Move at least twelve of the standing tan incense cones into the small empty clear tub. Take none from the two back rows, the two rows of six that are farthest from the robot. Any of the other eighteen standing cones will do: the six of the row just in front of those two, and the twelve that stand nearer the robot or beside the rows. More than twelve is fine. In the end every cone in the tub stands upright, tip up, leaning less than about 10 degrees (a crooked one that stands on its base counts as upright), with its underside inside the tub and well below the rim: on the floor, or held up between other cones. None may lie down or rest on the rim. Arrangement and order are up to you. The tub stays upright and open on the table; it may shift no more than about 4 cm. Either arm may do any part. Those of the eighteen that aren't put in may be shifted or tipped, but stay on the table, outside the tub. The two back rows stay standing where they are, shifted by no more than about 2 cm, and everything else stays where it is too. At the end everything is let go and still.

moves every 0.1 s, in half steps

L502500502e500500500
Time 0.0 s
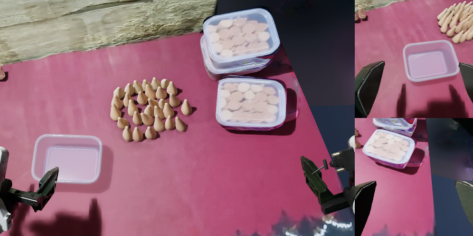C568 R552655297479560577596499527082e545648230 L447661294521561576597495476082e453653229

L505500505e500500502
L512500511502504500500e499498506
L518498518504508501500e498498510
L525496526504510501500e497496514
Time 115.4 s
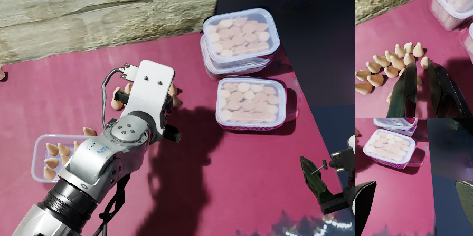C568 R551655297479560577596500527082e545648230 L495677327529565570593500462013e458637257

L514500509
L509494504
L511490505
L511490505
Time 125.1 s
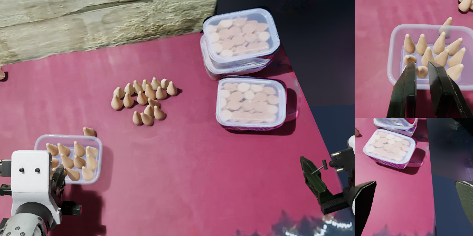C568 R551655297479560577596500527082e545648230 L452680298503563578600500496013e434644221

L494510490
L494500490
L494490490
L495472493492498500500
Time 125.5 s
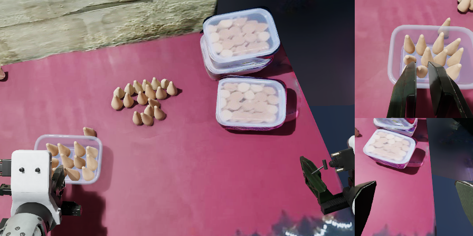C568 R551655297479560577596500527082e545648230 L452679298502564577600501496013e434643222

L497460495490498500500
L504458499480498500540
L510462500469498501540
L513472499461500499540
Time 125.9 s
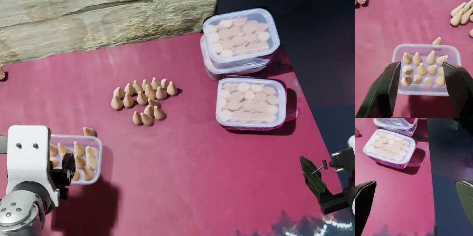C568 R551655297479560577596500527082e545648230 L454669301501570571600502497052e434641231

L512488492457500501535
L510502490461500499523
L508506490469500499509
L505512487480500498500
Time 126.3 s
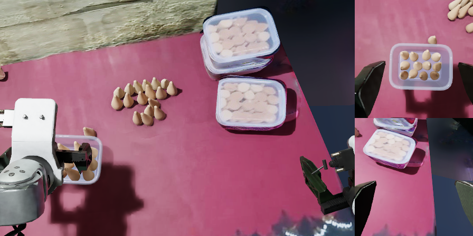C568 R551655297479560577596500527082e545648230 L456666302500582557600502496080e436639242

L503512488488500497500
L500510492494500499500
L499508494
L499506496
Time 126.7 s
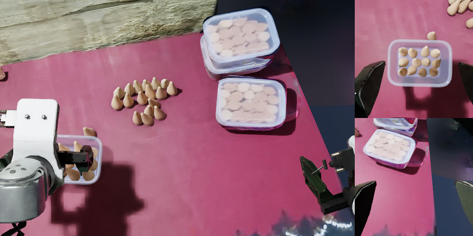C568 R551655297479560577596500527082e545648230 L456667301501583555600502496080e436638242

L499506496
L499506496
L499504496
L499504496
L499504496
L499506496
L499506496
L499506496
L497506495
L497506495
L497504495
L497504497
L498504498
L498504498
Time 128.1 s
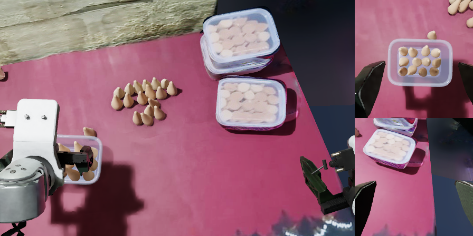C568 R551655297479560577596500527082e545648230 L456667301501584555600502496080e436638242

L498504498
L499504496
L498504498
L498504498
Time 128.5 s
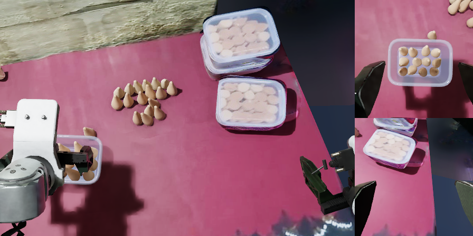C568 R551655297479560577596500527082e545648230 L456667301501584555600502496080e436638242

L498504498
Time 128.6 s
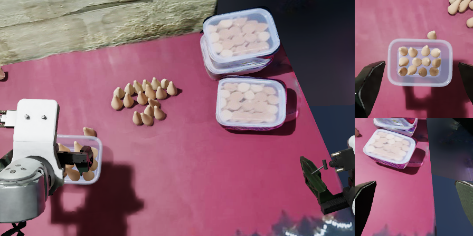C568 R551655297479560577596500527082e545648230 L456667301501584555600502496080e436638242

done
